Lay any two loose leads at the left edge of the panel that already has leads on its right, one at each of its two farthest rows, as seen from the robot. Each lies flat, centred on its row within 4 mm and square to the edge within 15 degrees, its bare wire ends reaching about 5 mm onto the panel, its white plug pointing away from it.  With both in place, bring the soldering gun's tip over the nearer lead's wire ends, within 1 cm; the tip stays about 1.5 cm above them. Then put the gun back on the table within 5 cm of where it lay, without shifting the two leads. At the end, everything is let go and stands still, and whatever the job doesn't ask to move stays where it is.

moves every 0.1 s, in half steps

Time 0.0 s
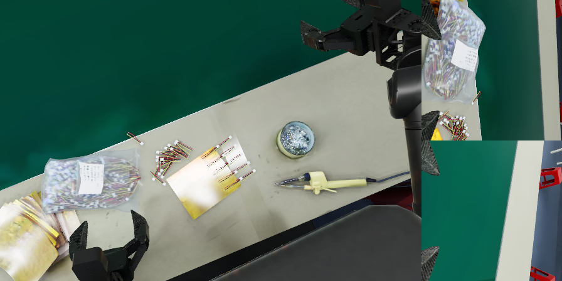C580 R556696354451561562579501561095e594652231 L449722253482560578597500523095e477631135

L510504506496492499460
L521510513491482494460
L546514531487468488460e531526530
L559518541484456487460e544538550
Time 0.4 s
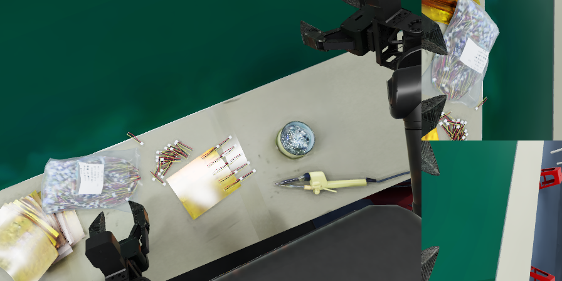C580 R556696354451561562579501561095e594652231 L454727254470568567591499541055e483634140

L574516551483456484460
L574518551483454483466
L569520554483452483479e495558587
L568528551481456484491e467562599
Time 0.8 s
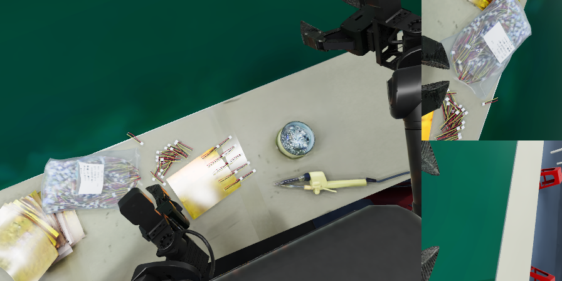C580 R556696354451561562579501561095e594652231 L468732261459581541569498572018e490644155

L548536547489472491500
L532546539493484495500
L516540515495490496500e472520543
L504522512e466512521
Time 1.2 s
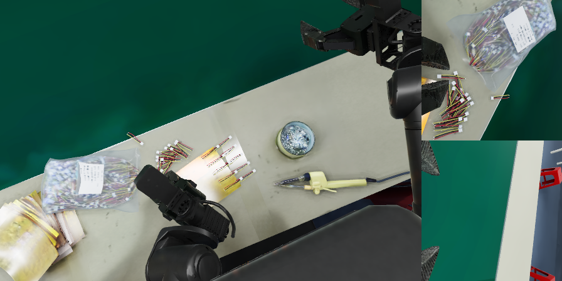C580 R556696354451561562579501561095e594652231 L474740266458585532560499580017e486650168

L497512503
L499504502
hold
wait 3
L501504503
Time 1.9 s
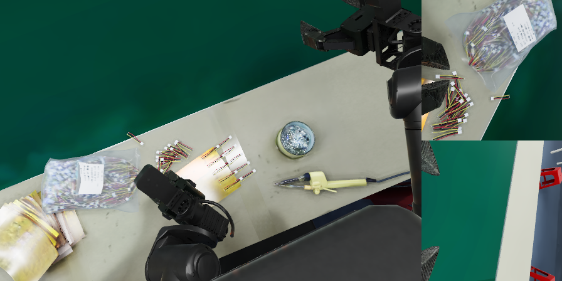C580 R556696354451561562579501561095e594652231 L473741267458585532560500580017e483651169

L501506503
L501512503e472506510
L502514505e462508515
L498512506
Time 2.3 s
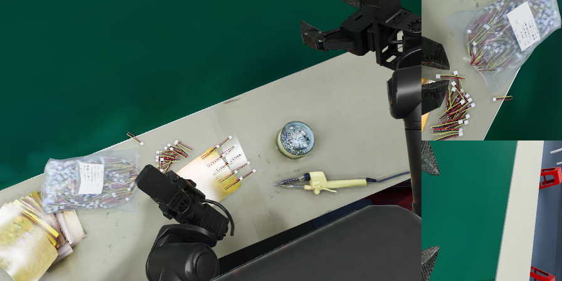C580 R556696354451561562579501561095e594652231 L473744267458585532560499580017e479652171

L500508504
L499510502e472504510
L501512503e464506514
L499512504
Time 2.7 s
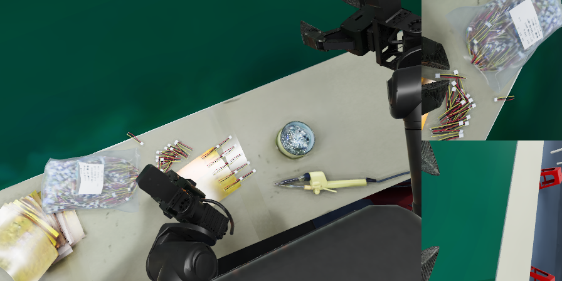C580 R556696354451561562579501561095e594652231 L473746267458585532560499580017e475653173

L501508503
L500506500
Le477502508
Le478502506
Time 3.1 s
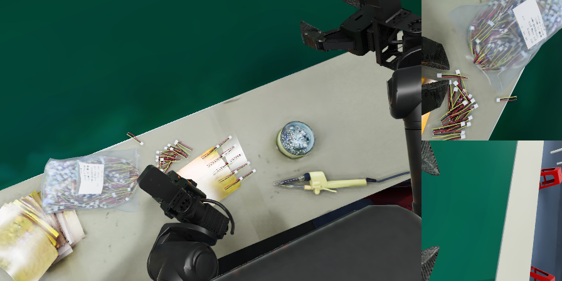C580 R556696354451561562579501561095e594652231 L474747267458585532560499580017e473653174

L499498504
hold
hold
hold
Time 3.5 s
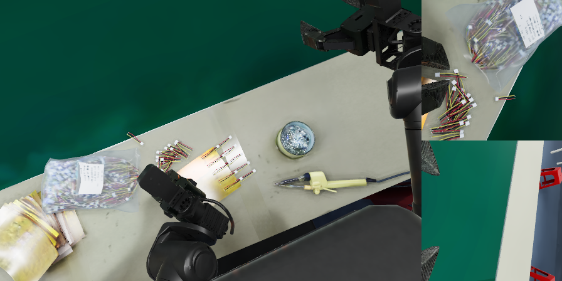C580 R556696354451561562579501561095e594652231 L474747268458585532560499580017e472653175

hold
L500502500500502500484
L500502500500502500484
L500502500500500500490
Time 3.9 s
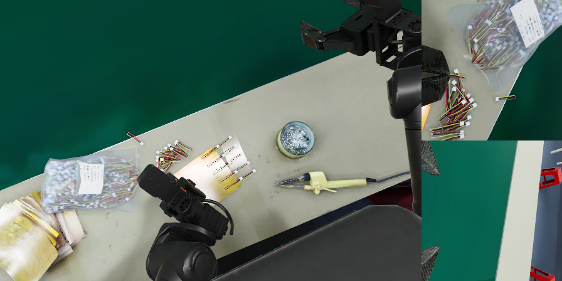C580 R556696354451561562579501561095e594652231 L473747267458585533561499580000e471653175

Le487500506
L500494500e479500504
L500488500
L499468502
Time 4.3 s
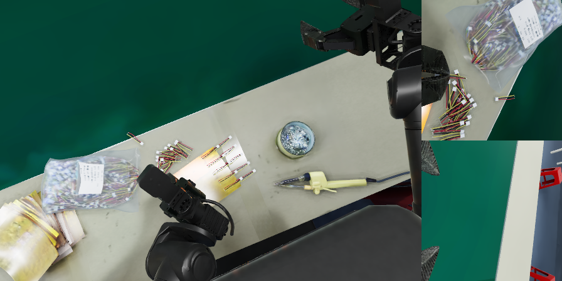C580 R556696354451561562579501561095e594652231 L473745267458585532561500580000e469653175

L499454502
L500472500
L503494499e487498501
L501502496e488500502
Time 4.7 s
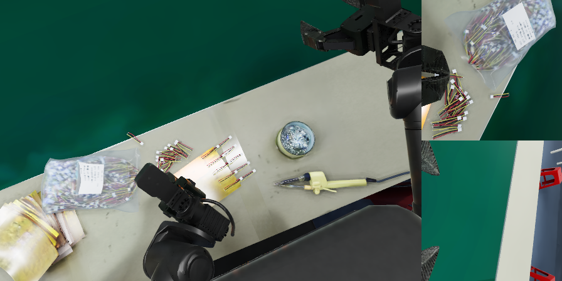C580 R556696354451561562579501561095e594652231 L474741267458585532561499579000e467653174

hold
hold
hold
L498504499500500500517
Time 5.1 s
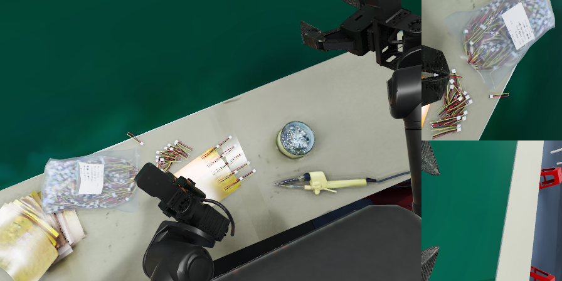C580 R556696354451561562579501561095e594652231 L474741267458585533561499579001e466653174

L499508497500500500517
L501516498500500500515
L501520498500500500506
L500514500
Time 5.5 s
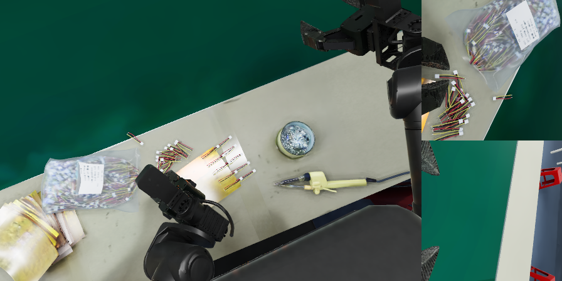C580 R556696354451561562579501561095e594652231 L473744267458585532561500579017e467653175

L499510502e487502512
L501510503e486502514
L499508502
L500508500
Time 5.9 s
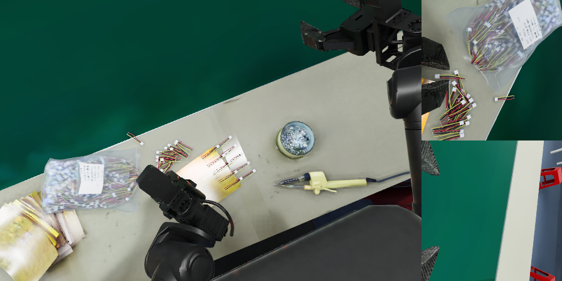C580 R556696354451561562579501561095e594652231 L473746267458585533561500579017e465653177

L500510500
L502510501
L501508503
L501504503e490500509
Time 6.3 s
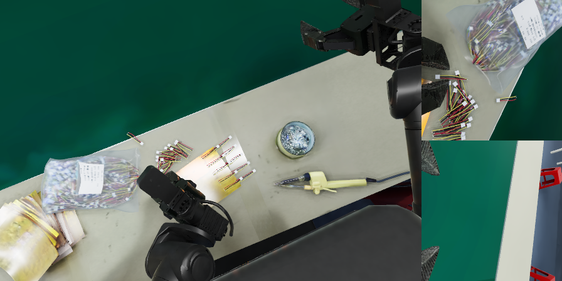C580 R556696354451561562579501561095e594652231 L473747267458585532561499580017e466653177

Le488500508
hold
hold
hold
hold
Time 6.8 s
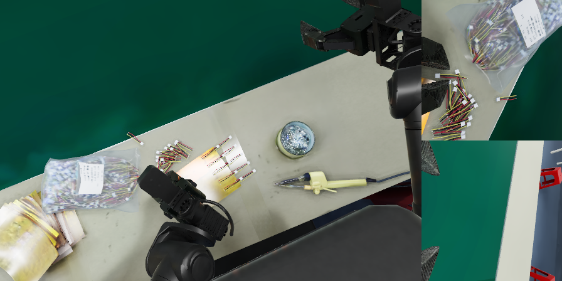C580 R556696354451561562579501561095e594652231 L474747267458585533561499579017e465653178

L500500500500500500489
L500502500500500500489
L500502500500500500493
hold
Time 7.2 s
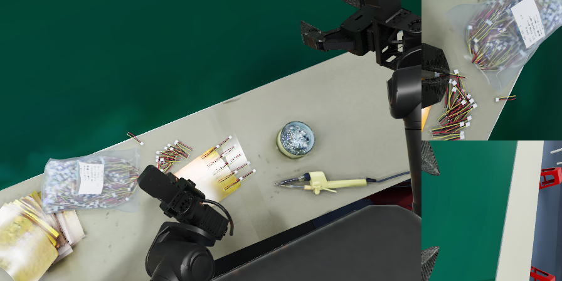C580 R556696354451561562579501561095e594652231 L473747267458585533561499580005e464653178

L501496498
L501488498
L501474498
L503464499
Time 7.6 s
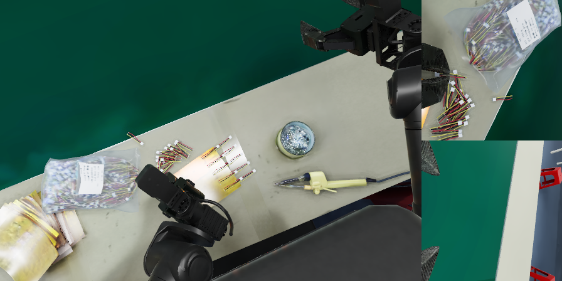C580 R556696354451561562579501561095e594652231 L473744267458585532560500580005e463653177

L504476500
L504492500
L503502497
hold
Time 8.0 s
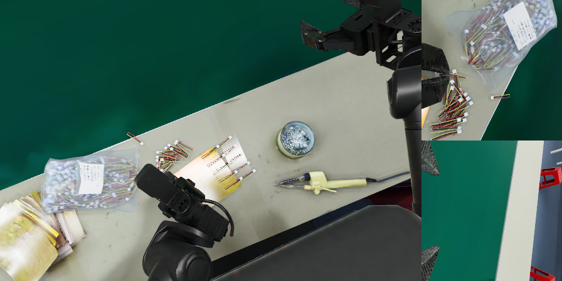C580 R556696354451561562579501561095e594652231 L473742267458585533561499580005e462653177

Le492500503
Le492500503
L497498503
L497498503
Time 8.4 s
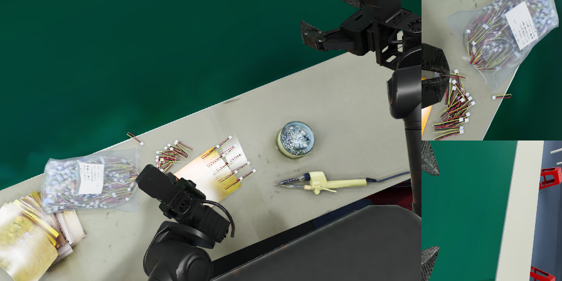C580 R556696354451561562579501561095e594652231 L474742267458585533561499579005e462653177

hold
hold
hold
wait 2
L499500497500512500500
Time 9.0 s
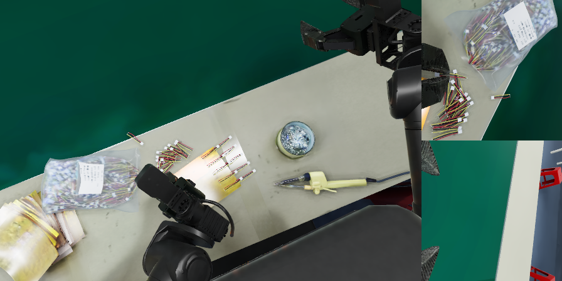C580 R556696354451561562579501561095e594652231 L473742267459585533562499578005e460652177

L499500497500524500500
L495498496500544500500
L495496496502560501500
L489496491501564503500
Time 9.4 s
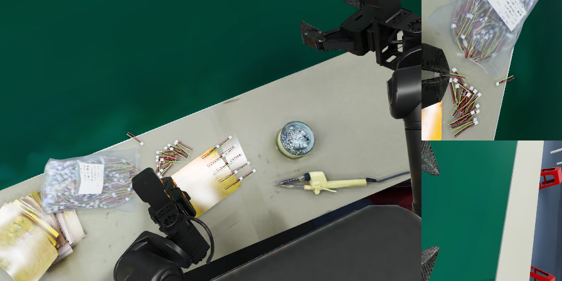C580 R556696354451561562579501561095e594652231 L473742266473585546585499553005e446648174

L493498491501564503500
L491496494502564501500
L490496494501566503500
L487496495503566503500e434456508
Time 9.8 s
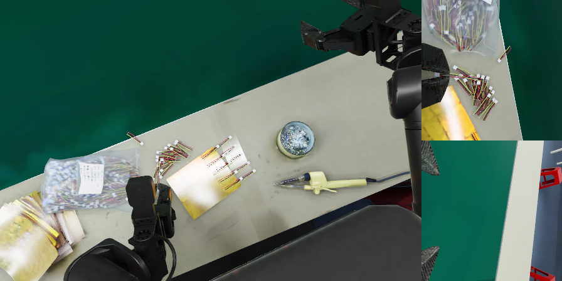C580 R556696354451561562579501561095e594652231 L473742265494584554599498513005e430639175

L490496494501564503500e444458510
L489498491501564503500
L487496495503564503500
L484502491500564504500
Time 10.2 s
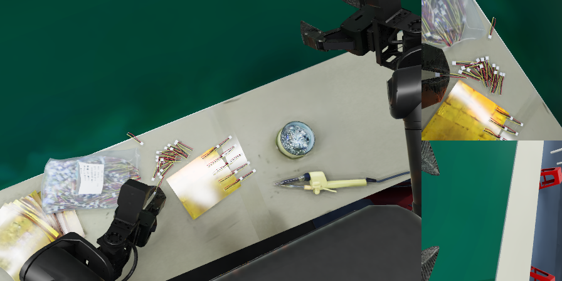C580 R556696354451561562579501561095e594652231 L472741262524583550591499459005e419630178

L486502492501564503500
L484504496501558503500
L484506496501552503500
L489512500501532503500
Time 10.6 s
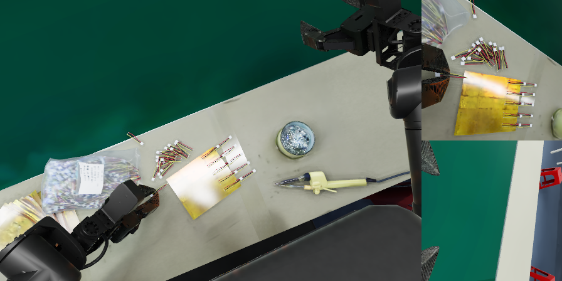C580 R556696354451561562579501561095e594652231 L471742261541583538567500426005e414626184

L490518503501512503500
L501512498
L501504498
hold
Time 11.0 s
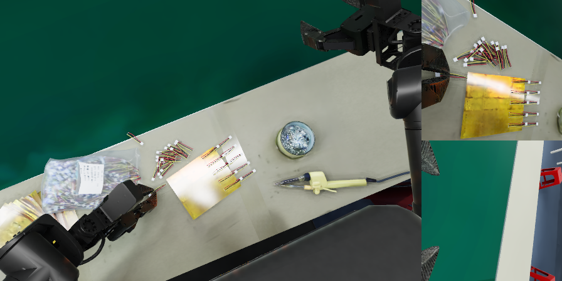C580 R556696354451561562579501561095e594652231 L470744261542583536565501424005e415627185

hold
L504502501
L507504503
L510506506
L510506506
L510506506
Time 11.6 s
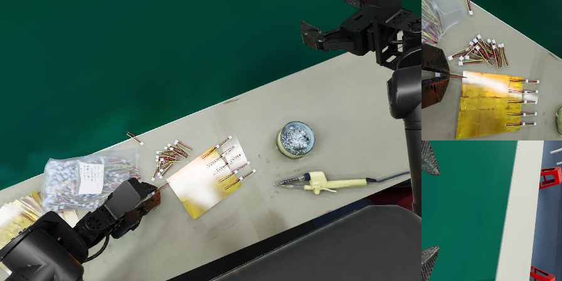C580 R556696354451561562579501561095e594652231 L472745262542583536565501424005e416628186

L506508502
L500508500
L498510499
L500510500
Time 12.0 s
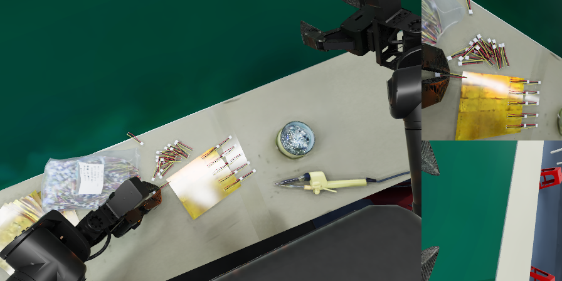C580 R556696354451561562579501561095e594652231 L472746263542583537565501424005e417629186

L503508499
L503506499
L503504497
hold
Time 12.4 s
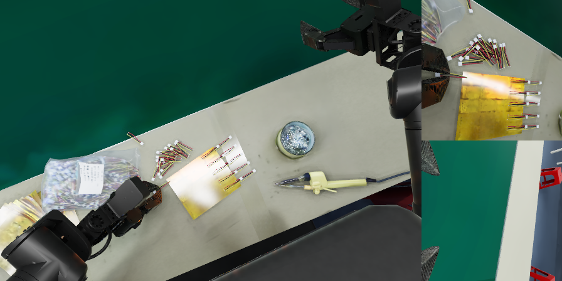C580 R556696354451561562579501561095e594652231 L472747263542583536565501424005e417630187

hold
hold
hold
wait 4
L500500500498500499513
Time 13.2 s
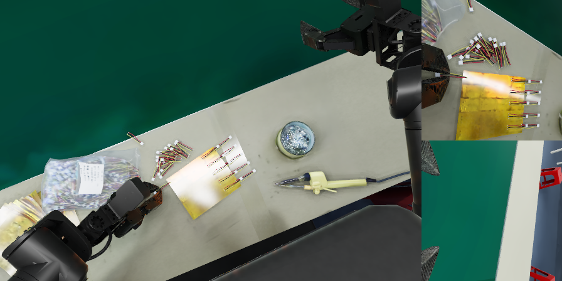C580 R556696354451561562579501561095e594652231 L473747262542583536565500424006e417630187

L500500500498500499513
L497500503499500502510
L497498503
L500498504
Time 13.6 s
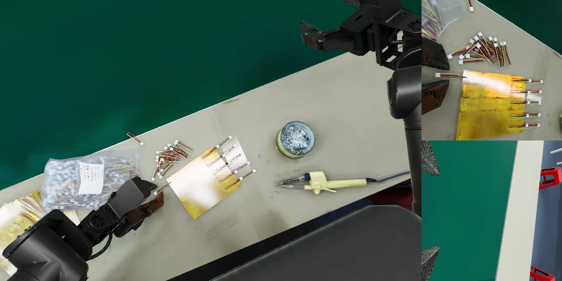C580 R556696354451561562579501561095e594652231 L473747262542584536565500424016e417630187

L499498502
hold
L498496499
L500490500
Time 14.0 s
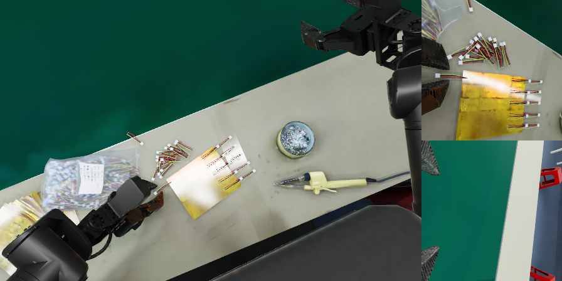C580 R556696354451561562579501561095e594652231 L473747262542584535564500424017e417629187

L500472500
L499458502
L498470506
L500490504
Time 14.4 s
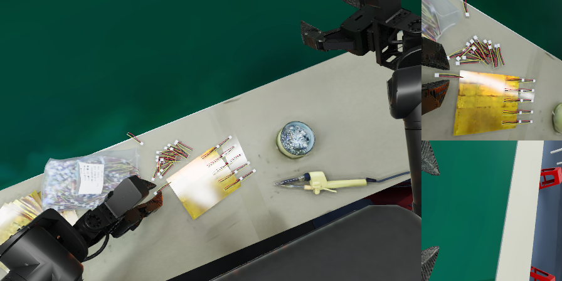C580 R556696354451561562579501561095e594652231 L473741262542584535564500423017e414627186

hold
hold
L501498507500510504500
L505498515498520510500
L513494533499538519500
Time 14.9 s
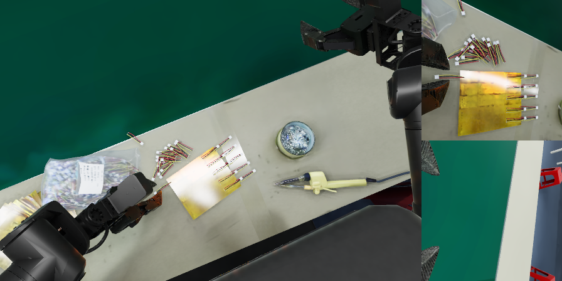C580 R556696354451561562579501561095e594652231 L473742263540587529555503417017e415627190

L518492546500554528500
L520490558499558530500
L521490556500558528500
L512492555501558530500
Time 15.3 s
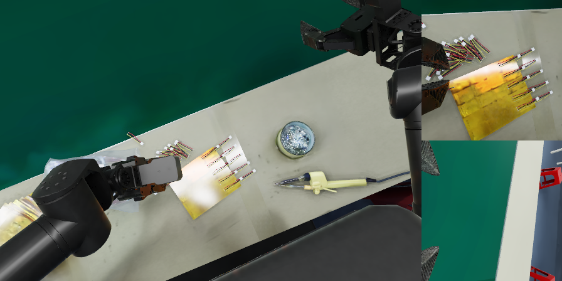C580 R556696354451561562579501561095e594652231 L477741272530595512514509401017e419628208

L511494552498560532500
L513494553498560532500
L512494555501560530500e545492587
L511496548500554528500e548494573
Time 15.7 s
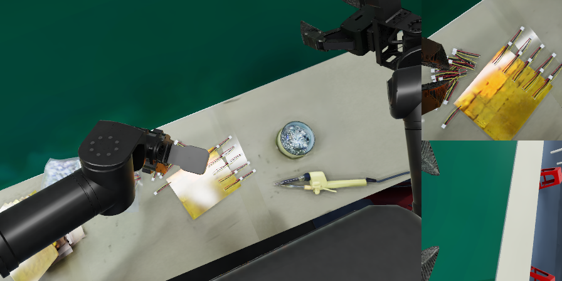C580 R556696354451561562579501561095e594652231 L479740282511599502469505405017e426627226

L511500541498548525500
L506506528500532517500
L500512517501516509500
L496510505499506504500
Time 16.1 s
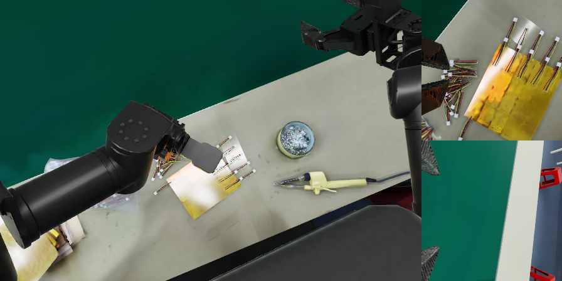C580 R556696354451561562579501561095e594652231 L481741287501600500451500413017e433626234

hold
hold
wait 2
L501502498
L500506500
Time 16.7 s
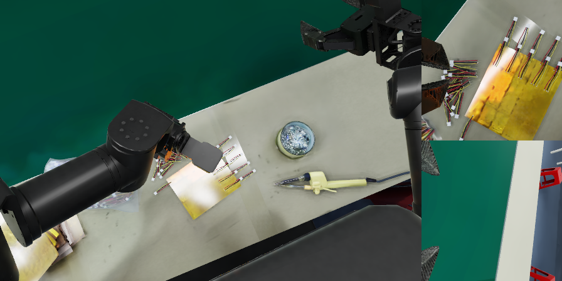C580 R556696354451561562579501561095e594652231 L480741287500600500450500413017e434626235

L501514498
L501516496502500501500
L502514494
L501512496
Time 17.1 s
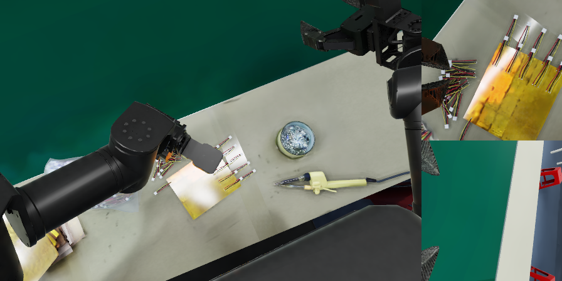C580 R556696354451561562579501561095e594652231 L481744287500600501450501413017e435627235

L499512497
L500514496
L501514496
L501512496
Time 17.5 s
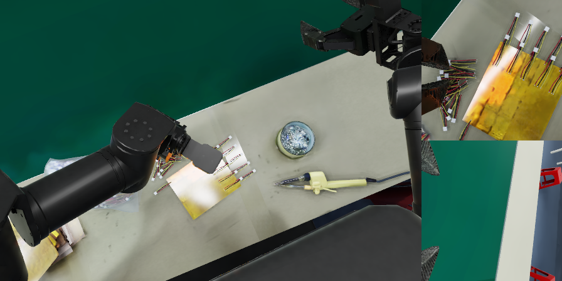C580 R556696354451561562579501561095e594652231 L480746287500600501450501413017e436628235

L501508496
L501506496
L501504496
L501502496
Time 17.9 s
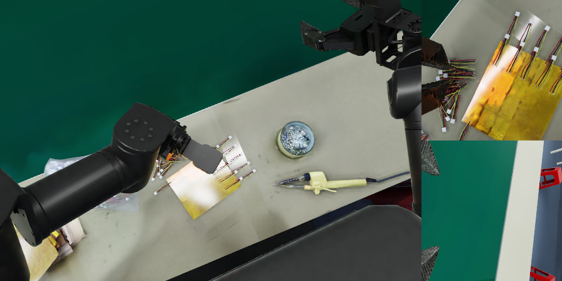C580 R556696354451561562579501561095e594652231 L480746287500600501450501413017e436628235

L501502496
L501502496
hold
hold
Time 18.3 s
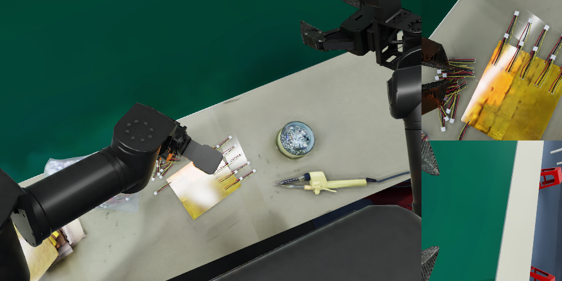C580 R556696354451561562579501561095e594652231 L481746287500600501450501413017e436628235

hold
hold
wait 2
L500500500499500502484
L500500500499500502484
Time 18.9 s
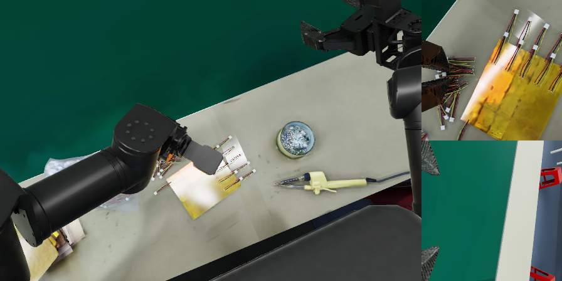C580 R556696354451561562579501561095e594652231 L480747287499600500450500413009e436628235

L501500503500500500490
hold
hold
hold
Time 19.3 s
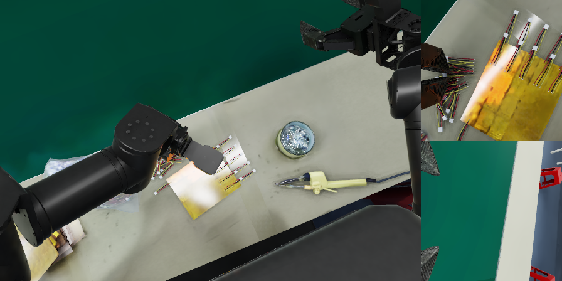C580 R556696354451561562579501561095e594652231 L481747287500600500450500413006e437628235

L500494500
L500488500
L499470502
L499454504
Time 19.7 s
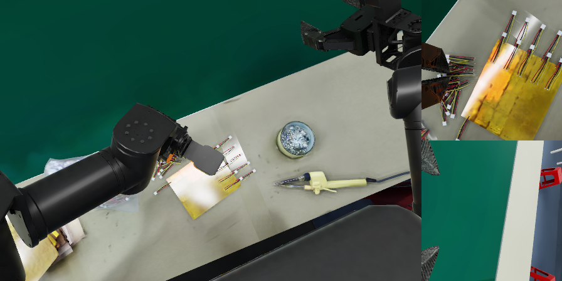C580 R556696354451561562579501561095e594652231 L481743286499600499450499413006e435627235

L499466508
L501486509
L499496504
hold
L499498504
L499498504
hold
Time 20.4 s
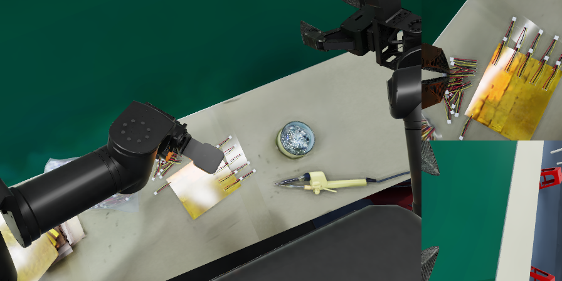C580 R556696354451561562579501561095e594652231 L481740287500600500450500413006e433626235

hold
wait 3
L497500490501490498496
L494500478501480498496
L493506452498462495496
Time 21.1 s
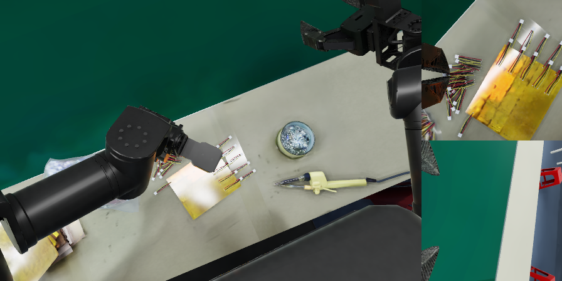C580 R556696354451561562579501561095e594652231 L479740286499600501457501410006e432626233

L493506437499448493496
L492508430499442491496
L496508429497442490496
L494506429497442490496
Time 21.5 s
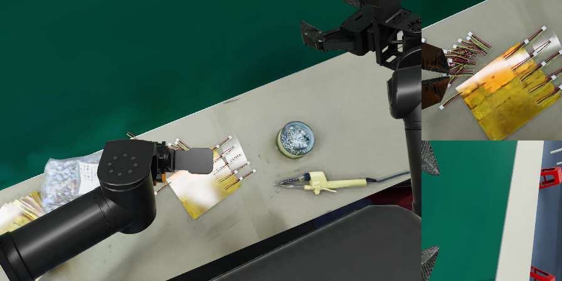C580 R556696354451561562579501561095e594652231 L475740273504600503503503400006e427632218

L494506429499442491496
L493506426499442491496
L495506427497442490496
L495510433497446492496
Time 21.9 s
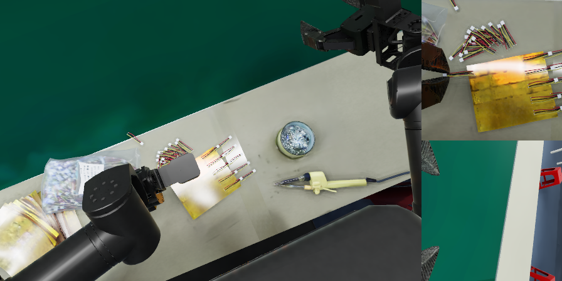C580 R556696354451561562579501561095e594652231 L472741261507600506544502410006e428638203

L494514439499450493496
L500518457498470495496
L502524473497490497496
L504516491
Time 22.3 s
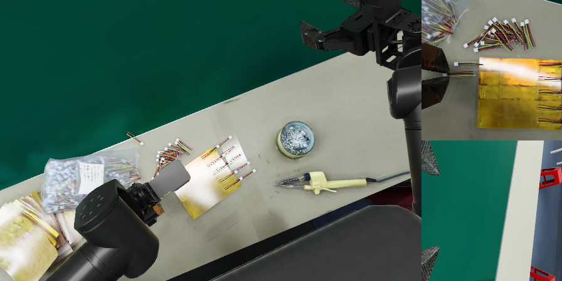C580 R556696354451561562579501561095e594652231 L471744254508599507559501419006e430642193

L505506493
L505502498
L505502498
L505502498
L505502498
L503502497
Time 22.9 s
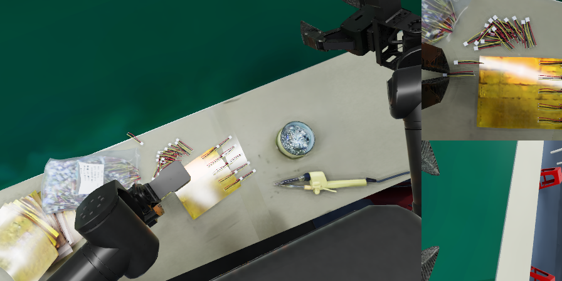C580 R556696354451561562579501561095e594652231 L471745254508599507559500419006e431642193

hold
hold
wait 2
L505502504500502500496
L510504506500506500496
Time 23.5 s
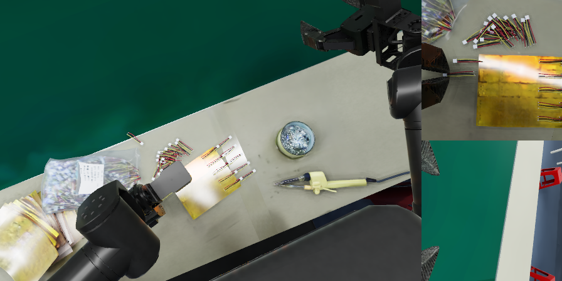C580 R556696354451561562579501561095e594652231 L472745254509599506558500419006e431642193

L511504511500508500496
L505502509
L500504506
L499508504
